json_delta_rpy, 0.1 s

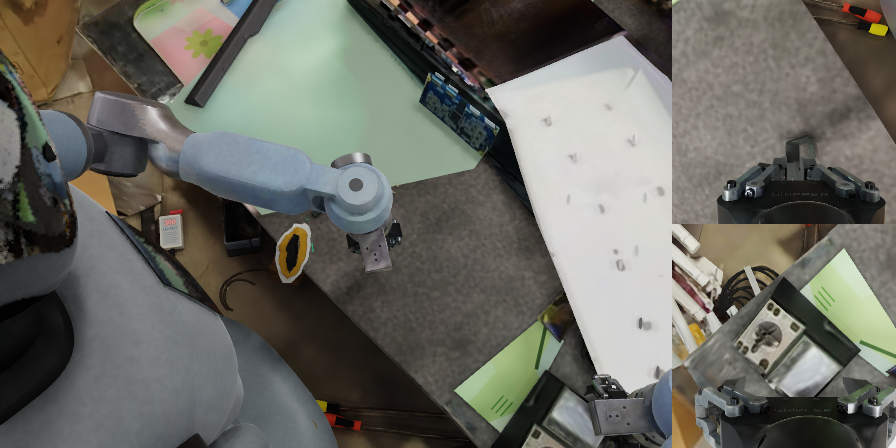R 459 -420 141, 0 0 -100, 62 78 0, 103. L 428 28 96, 21 -1 -98, -84 51 -19, 15. Camera 105 -222 1100, 27 31 -91, 76 -65 0

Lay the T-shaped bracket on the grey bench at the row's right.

{"right": {"grip": 1.00}, "left": {"position": {"x": -0.5, "y": -26.3, "z": -8.6}, "rotation": {"roll": -0.1, "pitch": 0.2, "yaw": -1.7}, "grip": 0.00}}
